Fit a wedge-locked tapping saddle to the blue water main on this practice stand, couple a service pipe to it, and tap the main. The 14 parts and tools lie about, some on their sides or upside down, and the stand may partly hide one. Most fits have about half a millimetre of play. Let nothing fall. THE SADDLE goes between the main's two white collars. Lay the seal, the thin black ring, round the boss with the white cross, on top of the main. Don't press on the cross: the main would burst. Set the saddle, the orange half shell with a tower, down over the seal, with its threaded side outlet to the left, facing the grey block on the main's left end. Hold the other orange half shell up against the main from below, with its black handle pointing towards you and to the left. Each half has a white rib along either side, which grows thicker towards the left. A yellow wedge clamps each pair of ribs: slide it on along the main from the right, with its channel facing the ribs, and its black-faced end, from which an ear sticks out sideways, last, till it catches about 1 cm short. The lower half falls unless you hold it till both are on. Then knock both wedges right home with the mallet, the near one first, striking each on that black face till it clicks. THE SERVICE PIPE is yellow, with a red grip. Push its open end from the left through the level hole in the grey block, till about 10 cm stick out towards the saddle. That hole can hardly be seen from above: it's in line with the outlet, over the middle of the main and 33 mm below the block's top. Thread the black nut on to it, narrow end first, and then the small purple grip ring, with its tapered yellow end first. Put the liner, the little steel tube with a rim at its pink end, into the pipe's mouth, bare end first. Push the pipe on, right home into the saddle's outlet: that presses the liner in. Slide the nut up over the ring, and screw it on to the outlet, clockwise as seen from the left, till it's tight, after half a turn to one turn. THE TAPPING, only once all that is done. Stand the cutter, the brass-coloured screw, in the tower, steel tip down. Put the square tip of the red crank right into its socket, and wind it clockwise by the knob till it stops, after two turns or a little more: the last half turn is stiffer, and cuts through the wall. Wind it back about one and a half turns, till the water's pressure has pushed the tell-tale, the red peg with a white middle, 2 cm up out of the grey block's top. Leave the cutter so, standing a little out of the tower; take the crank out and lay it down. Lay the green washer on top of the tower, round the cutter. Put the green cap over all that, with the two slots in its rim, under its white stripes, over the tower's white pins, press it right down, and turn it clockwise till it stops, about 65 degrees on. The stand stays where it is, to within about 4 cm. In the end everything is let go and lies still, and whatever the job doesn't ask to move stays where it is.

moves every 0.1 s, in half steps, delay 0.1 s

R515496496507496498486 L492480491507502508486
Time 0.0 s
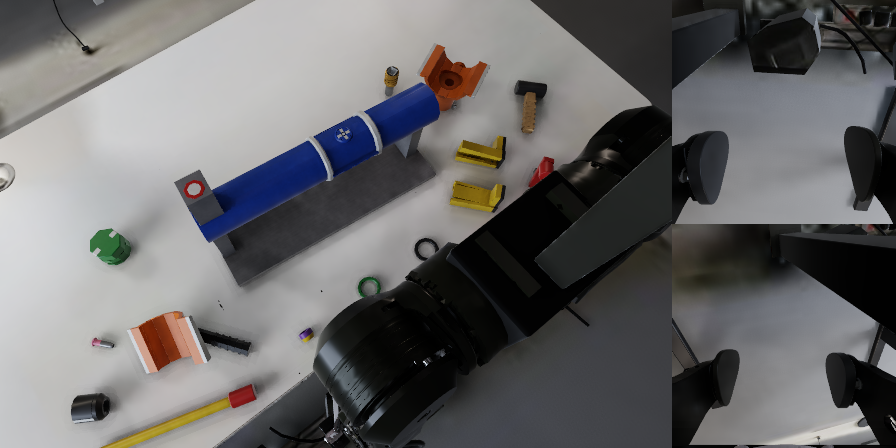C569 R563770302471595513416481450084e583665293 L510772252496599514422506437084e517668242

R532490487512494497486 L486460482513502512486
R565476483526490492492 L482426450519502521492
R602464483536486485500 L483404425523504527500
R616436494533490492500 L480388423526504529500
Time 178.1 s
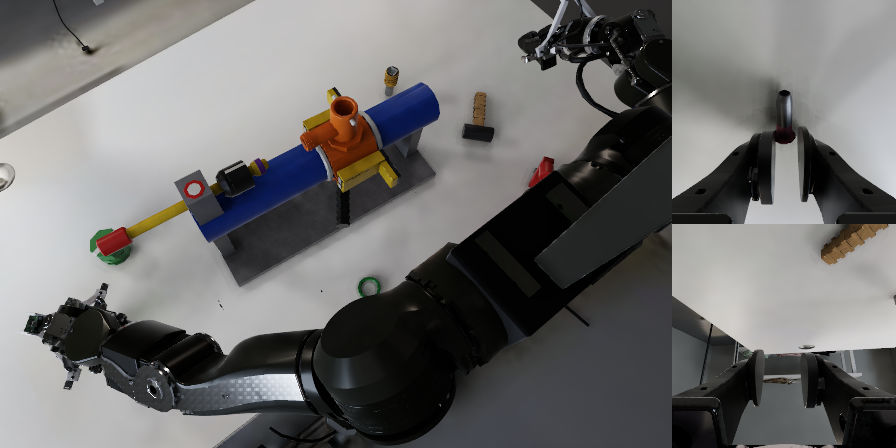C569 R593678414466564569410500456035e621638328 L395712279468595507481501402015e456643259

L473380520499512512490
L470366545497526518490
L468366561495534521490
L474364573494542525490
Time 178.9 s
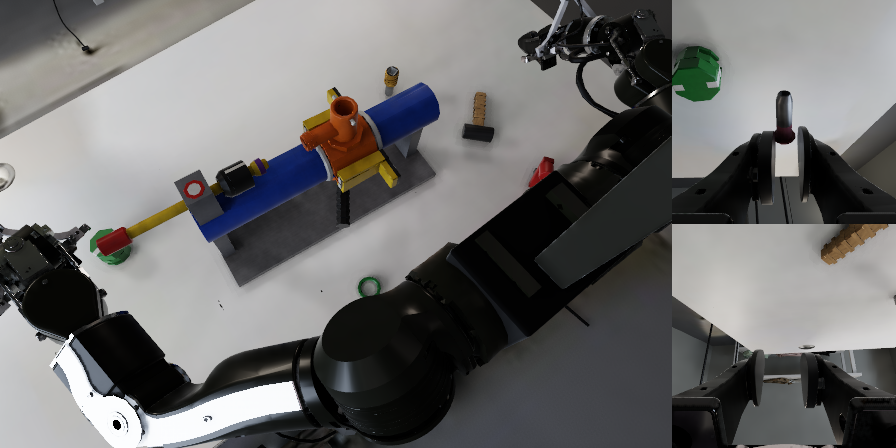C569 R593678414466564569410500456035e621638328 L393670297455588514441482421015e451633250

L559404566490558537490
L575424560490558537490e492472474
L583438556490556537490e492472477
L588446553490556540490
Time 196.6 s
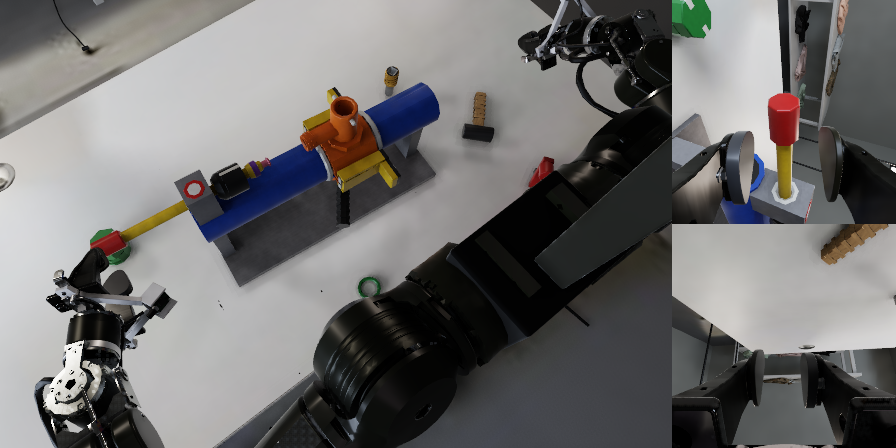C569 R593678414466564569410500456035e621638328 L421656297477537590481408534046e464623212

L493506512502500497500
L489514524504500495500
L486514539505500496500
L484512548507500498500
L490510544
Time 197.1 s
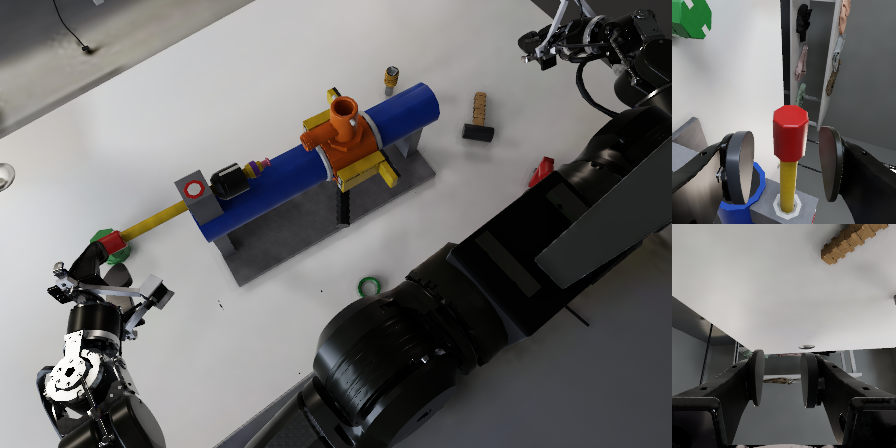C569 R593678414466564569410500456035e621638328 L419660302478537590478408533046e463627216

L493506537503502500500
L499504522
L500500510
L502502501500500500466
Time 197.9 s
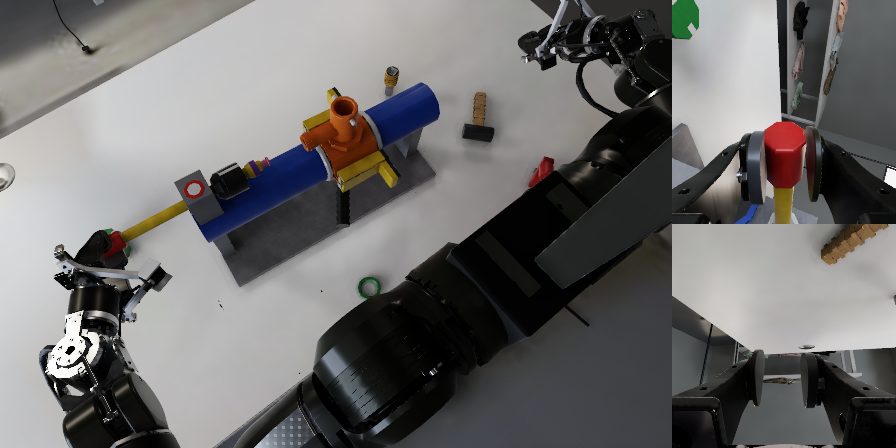C569 R593678414466564569410500456035e621638328 L418660307478536591479408532026e462632220

L502502501498500499487
L511500508500502500490
L523500517501506498490
L532500521501506498490
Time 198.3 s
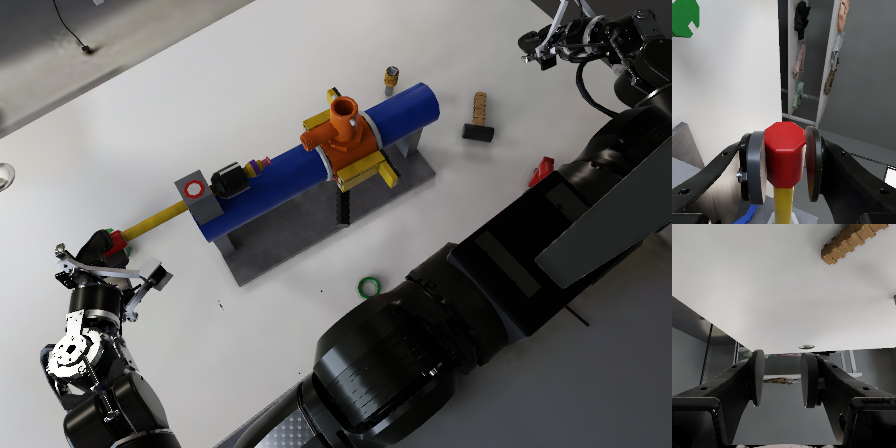C569 R593678414466564569410500456035e621638328 L419660308479536591478408532026e462632221

L535500521
L537500520
L537498520
L537500520
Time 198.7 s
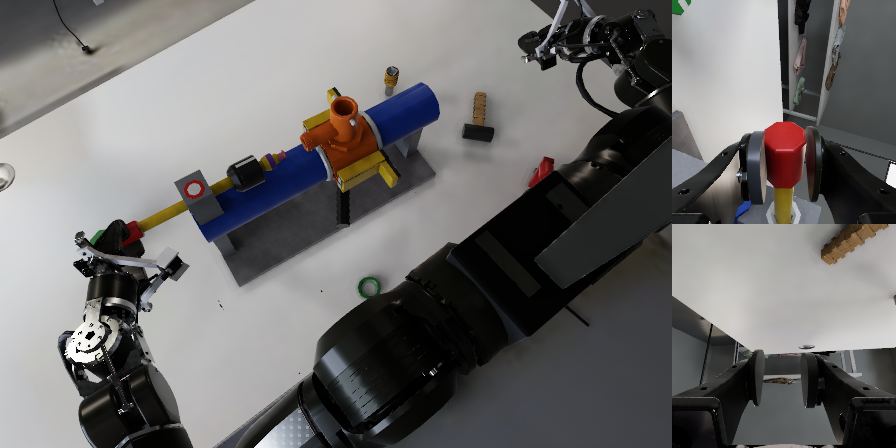C569 R593678414466564569410500456035e621638328 L425660312480537591479408533026e463634221

L537500520
L537500520
L539500518
L534500518
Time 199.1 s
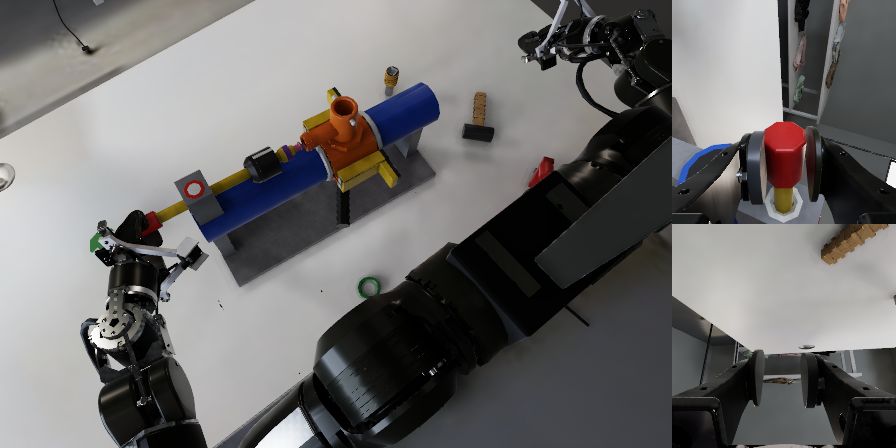C569 R593678414466564569410500456035e621638328 L431660315480536591479408532026e464636222

L530500517
L519500511
L512502507
L508502503
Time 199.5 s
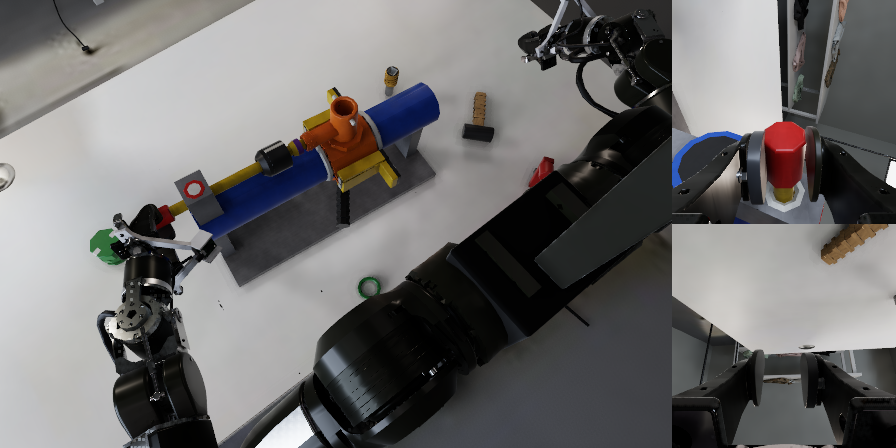C569 R593678414466564569410500456035e621638328 L433660317479536591479408532026e464638222

L509504502
L509504502
L508502503
L506502502
L506502502
L514502505
L521500508
L523500509
L523500509
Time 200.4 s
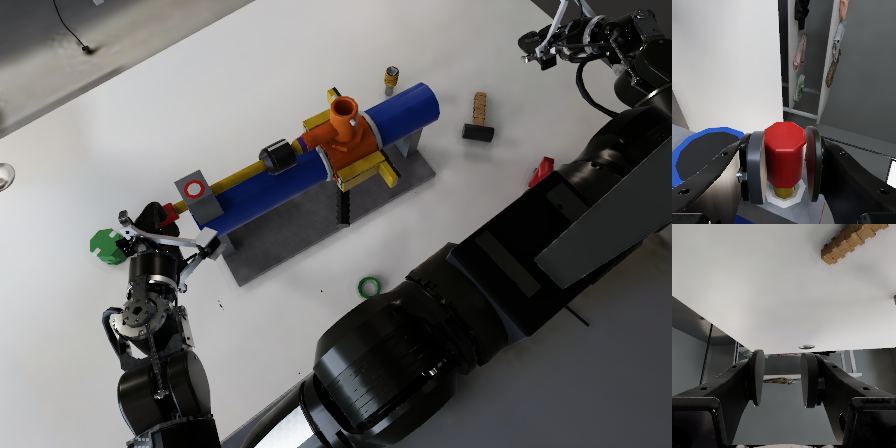C569 R593678414466564569410500456035e621638328 L436660318479536591479408532026e465638222

L520498510
L522496511
L521496508
L521498508
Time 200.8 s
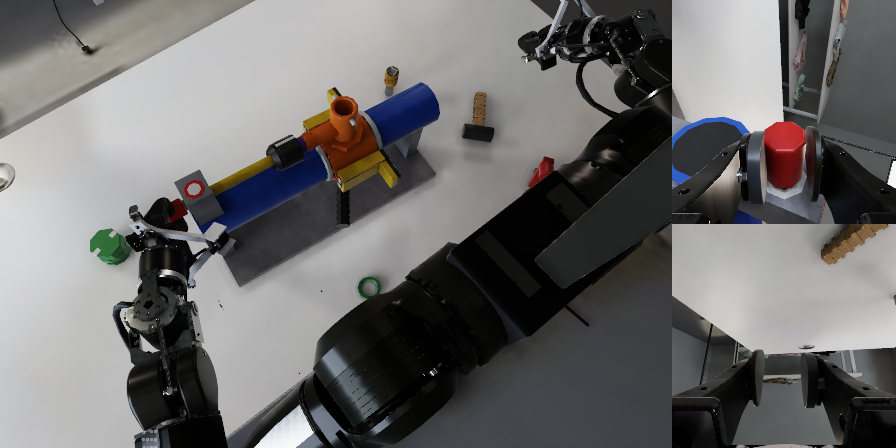C569 R593678414466564569410500456035e621638328 L438660319479537591479408533026e465640223

L515498506
L514498505
L512498504
L512498504
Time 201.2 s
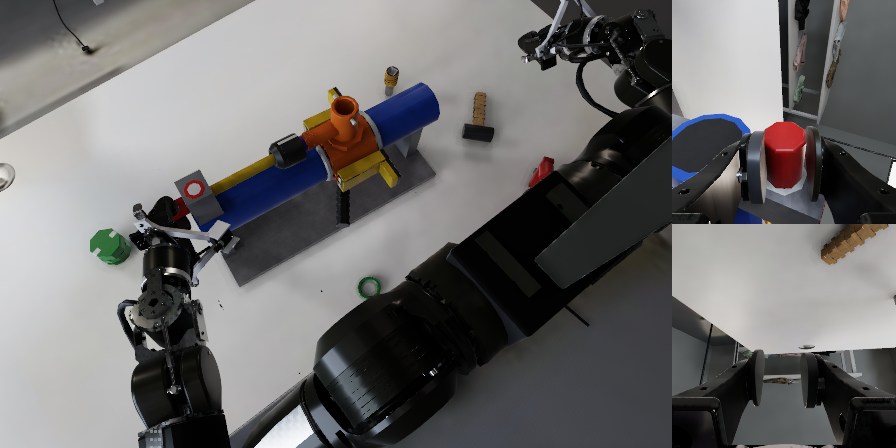C569 R593678414466564569410500456035e621638328 L439660320478537590479408532026e465640223

L512498504
L512498504
L512498504
L512498504
L506498502501502498490
L501498498
L503498500
L503498500
L503498500501502498514
L503496500501502498514
L501498498502500501510
L492498497
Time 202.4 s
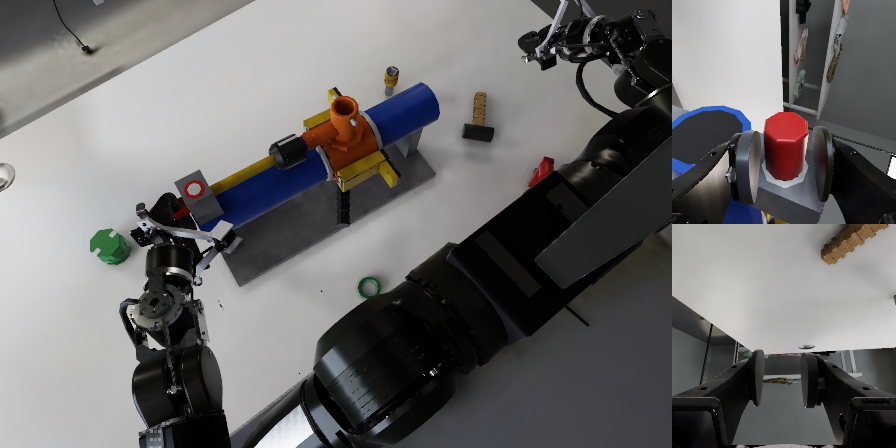C569 R593678414466564569410500456035e621638328 L440660320481537591478408533037e465640223

L492498497
L493496500
L494496498
L496498499
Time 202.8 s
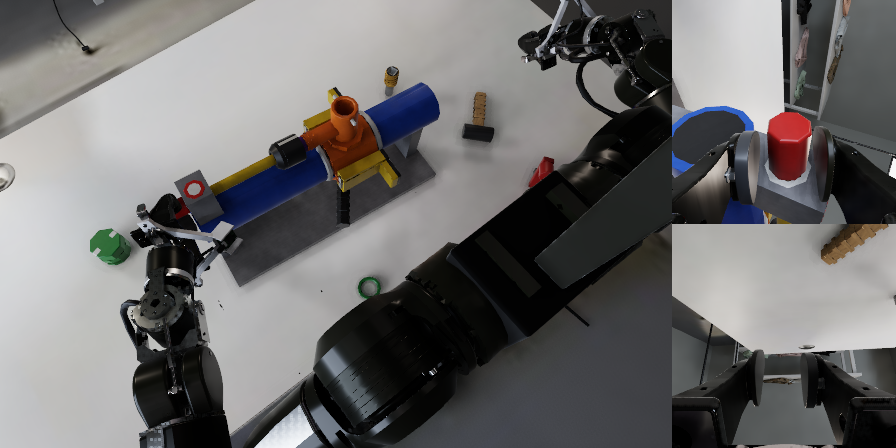C569 R593678414466564569410500456035e621638328 L440660320480537591478408533038e466640223

hold
hold
hold
R480490490501490498530 L505494479497502500500
R460482483502482497530 L511488458
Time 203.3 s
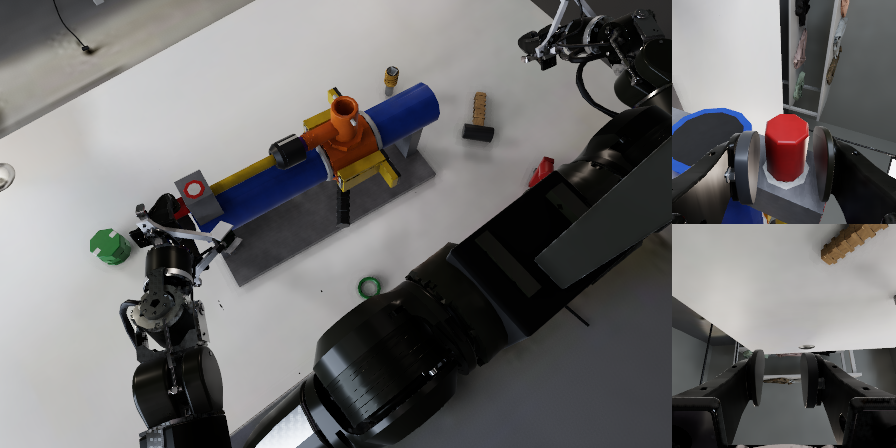C569 R592678413466564569410500456041e622638328 L440660319480536591479408532038e466639222

R427466468501470496517 L510482433497492490500
R404458454498460493500 L508486419498482479500
R390450446498454493500 L502496430501472466500
R390448444498454493500 L497510443502464454500
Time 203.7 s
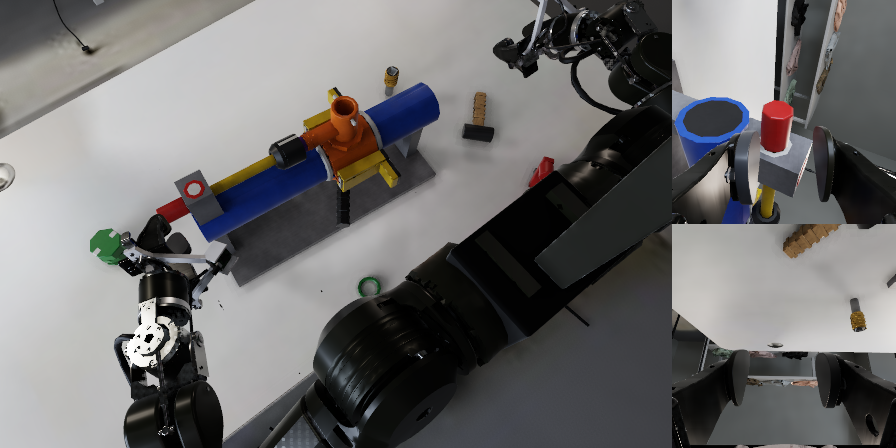C569 R578672406455567559422502438064e622636329 L440655308475536590467409527038e468631213

R387442444501454496500 L492512450504462451500
R387440444501454496500e487474545 L491512451506460452500
R387442441501456496500e476478552 L488510452506460452500
R387438441502456497500 L489510454506460452500
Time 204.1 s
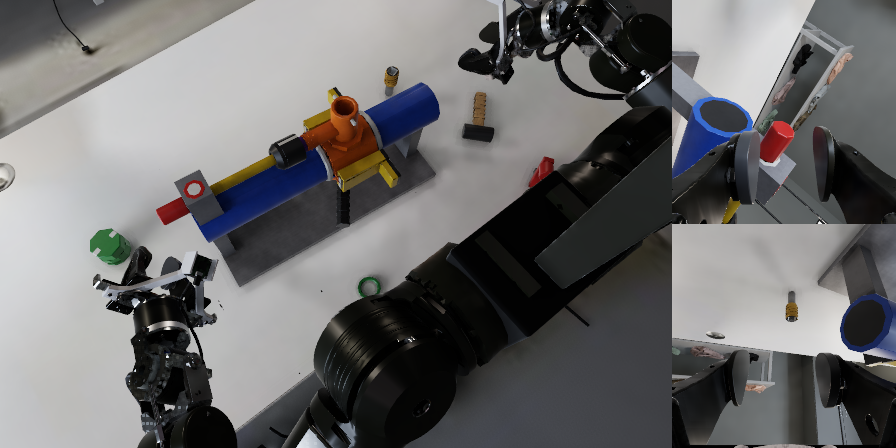C569 R554663392442572538448503415064e619633337 L437656297463544581430429507038e476631207

R385436440504454498500 L487508453504460454500
R384434442503454500500 L489508454506462452500
R381436435503452500500 L488508452507462453500
R383436433504452501500e412484572 L487508451507460453500
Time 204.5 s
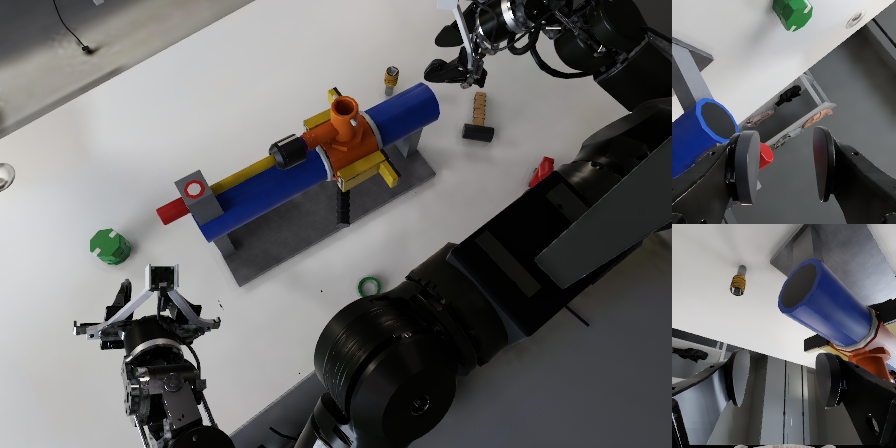C569 R537655380438575520473504404064e610632347 L435658288458554573413453485038e480633205

R382440428502452501500e405474569 L487508451504460454500
R389446431502452497500 L486508452505462456500
R386456426501452496500 L490508460506468462500
R382468421501450496500 L492508467505472466500
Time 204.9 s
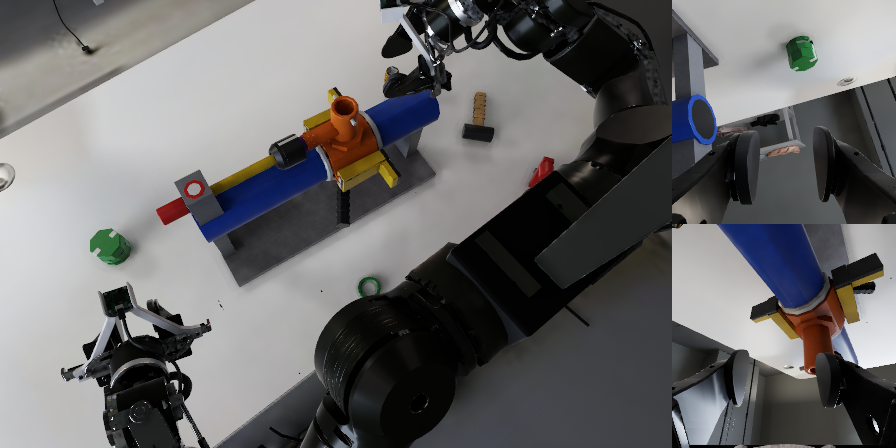C569 R514646364438579497508503400064e589629359 L433660279460566564410486458038e483633203

R388494420499448494500e381468529 L496506475502480474500
R395514423499450492500e391466519 L499506482501486481500
R420528441503460490500 L499504492502492491500
R431532449502464494500 L500502497501496496500
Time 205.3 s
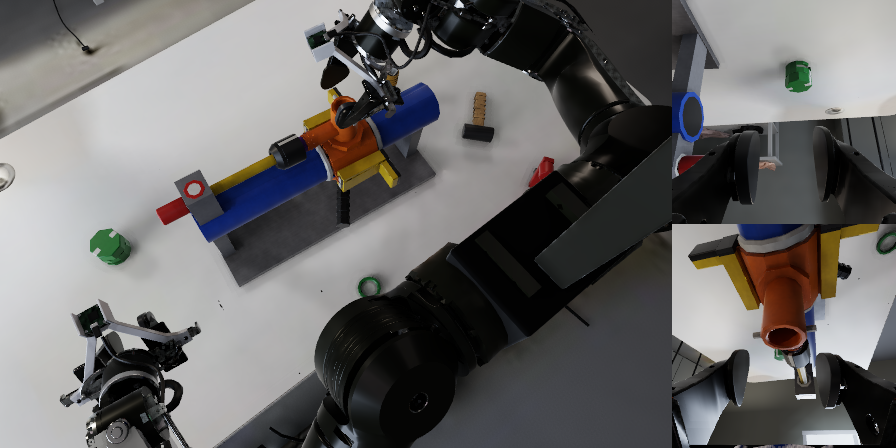C569 R495649351448582478539500408064e569626363 L432661275463570561414499449038e483633203

R448530459502472497500
R462522467501480498500e465478504
R479508482500490500500e486474509
R494500501
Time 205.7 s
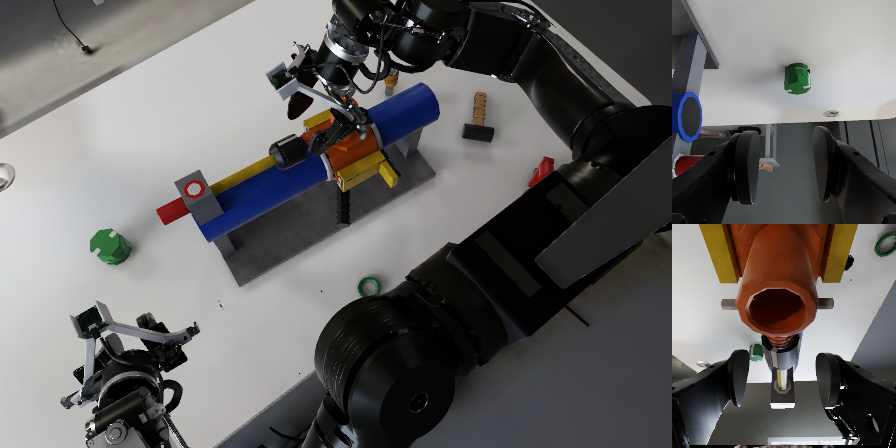C569 R488655344453583471552500415064e560625362 L433661275463571560414500448038e483633203

R498496503
hold
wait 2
R492510494
R487524488498500499500
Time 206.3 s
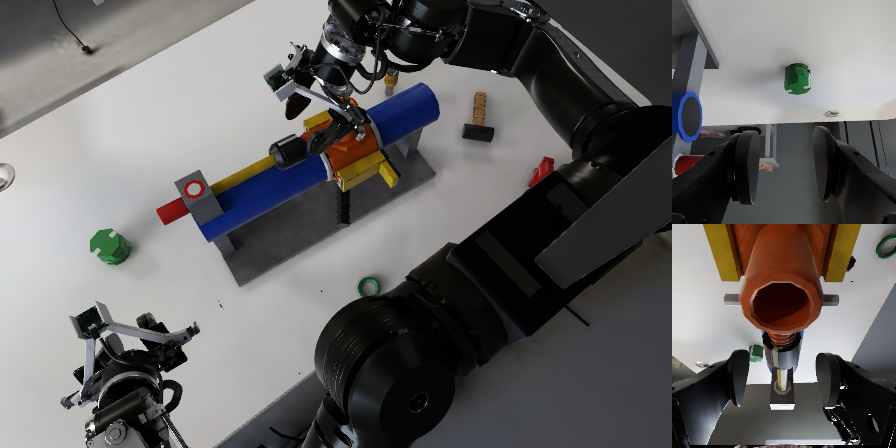C569 R487654345452583471552500414064e559624362 L433661275463571560414500448038e483633203

R480536483
R477544478497502498500e483506493
R480540480e486502495
R487532491503500500500
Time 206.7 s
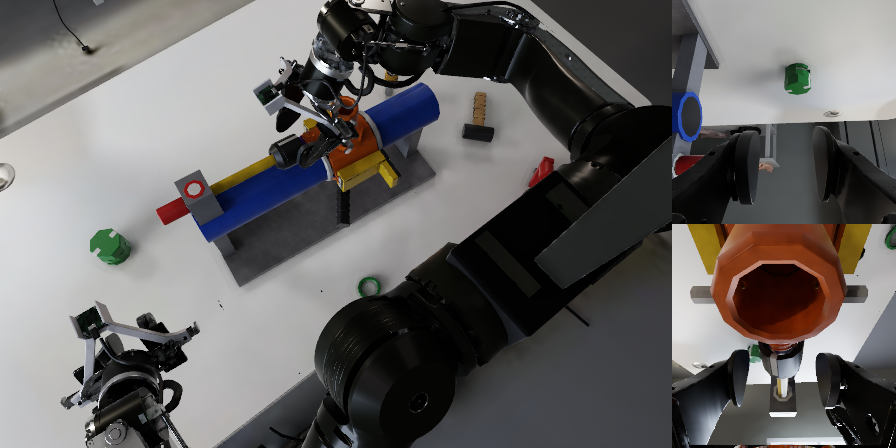C569 R483662341453583470551498414064e557625361 L433661275463571560414500448038e483633203

R490514497
R495506496
R500506497501500498476
R500504497500500500476
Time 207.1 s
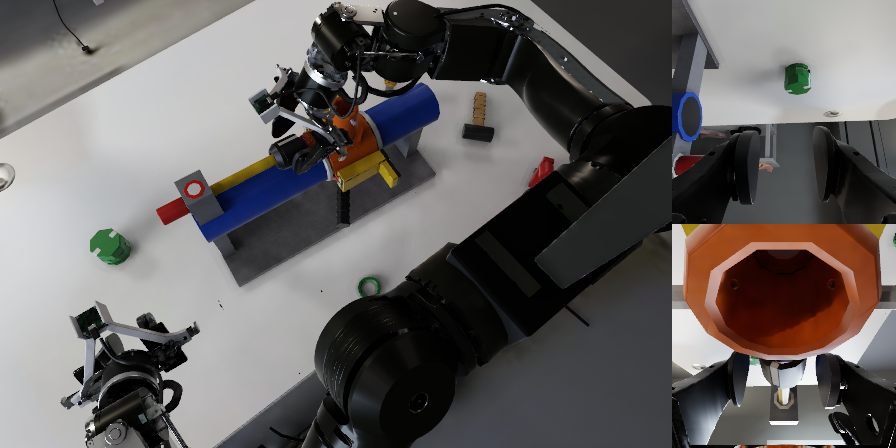C569 R481662341451583472551501414054e556625361 L433661275463571560414500448038e483633203

R500504497500500500487
R500504497
R501504498
hold
R501504498500500500507
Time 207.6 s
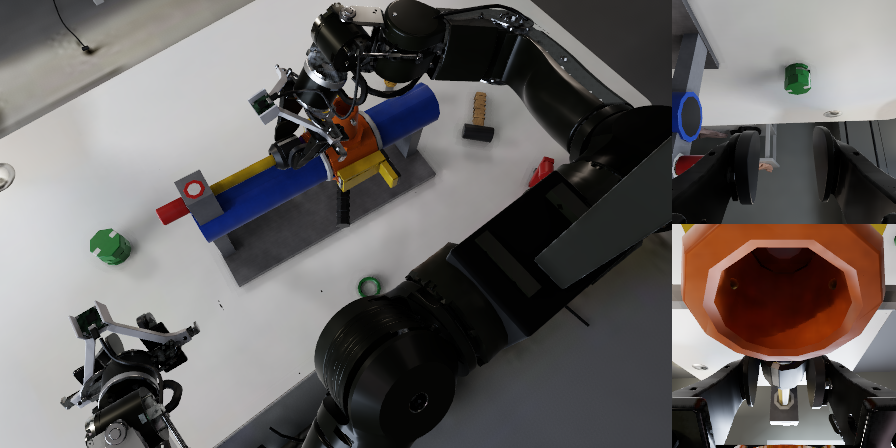C569 R481662341451583472551501414044e555625361 L433661275463571560414500448038e483633203

hold
R506498505504500495500
R512492507507500490500
R519494511508498489500
